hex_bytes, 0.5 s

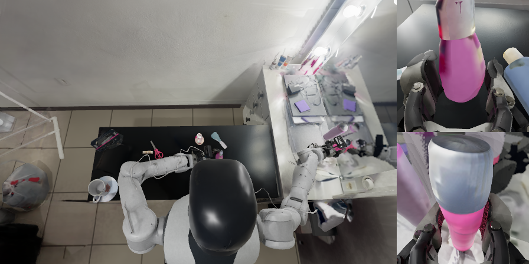R 832 1136 349, 92 15 35, 36 0 -93, 44. L 132 1197 298, 97 14 19, 19 0 -98, 56. Camera 1259, 0 93 36, 100 0 0

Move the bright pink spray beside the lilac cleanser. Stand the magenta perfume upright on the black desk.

80980580080080080081C8097FE7FD8008008006A3
